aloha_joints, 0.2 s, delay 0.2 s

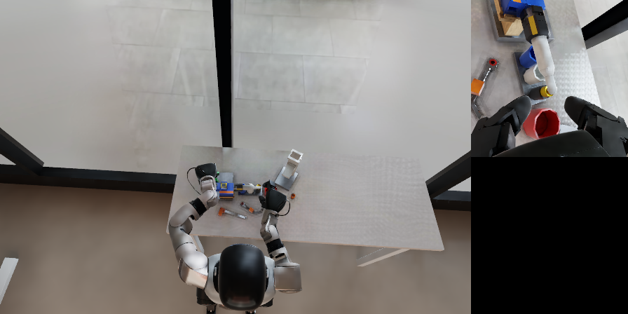R joints -15 -5 20 6 -47 32 -26, 367 -83 116, 61 42 -67, 79 -21 58, 38, tips -13 59 129, -14 105 127, -47 42 59. L joints -59 34 -56 14 13 60 -10, 396 130 135, 1 -19 -98, 100 7 0, 26, tips 6 67 124, 8 100 131, 45 42 56. Camera -99 14 1254, 48 3 -88, 6 -100 1
[-1.026, 0.596, -0.979, 0.248, 0.221, 1.041, -0.183, 0.27, 0.006, 0.067, 0.124, 0.008, 0.100, 0.131, 0.045, 0.042, 0.056, -0.257, -0.084, 0.350, 0.100, -0.827, 0.557, -0.452, 0.40, -0.013, 0.059, 0.129, -0.014, 0.105, 0.127, -0.047, 0.042, 0.059]

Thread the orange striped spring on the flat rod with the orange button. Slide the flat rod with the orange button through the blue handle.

[-0.982, 0.813, -1.026, -0.064, 0.268, 0.922, -0.202, 0.34, 0.006, 0.067, 0.124, 0.007, 0.100, 0.131, 0.045, 0.042, 0.056, -0.292, -0.129, 0.138, 0.137, -0.672, 0.644, -0.308, 0.37, -0.013, 0.059, 0.129, -0.014, 0.105, 0.127, -0.047, 0.042, 0.059]
